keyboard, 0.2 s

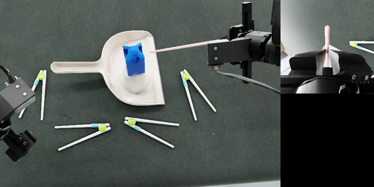R 197 537 321, -37 75 56, 14 64 -76, 7. L -267 553 135, 12 94 31, -71 -14 69, 84. Camera 707, 0 94 33, 100 0 0

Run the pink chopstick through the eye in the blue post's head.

R> a2 x7
